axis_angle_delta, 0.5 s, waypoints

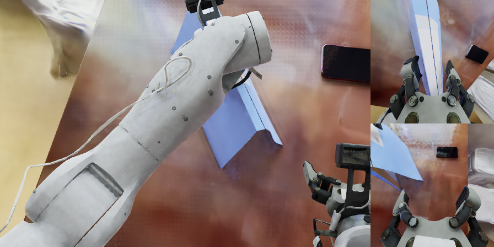R 459 -234 201, 82 14 -56, 17 -99 0, 121. L 635 22 194, 43 8 -90, 48 -86 15, 62. Camera 201 -13 1015, 31 8 -95, 26 -97 0

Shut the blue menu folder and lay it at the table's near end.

left position: 0.0 0.0 0.7; gripper: 3.3
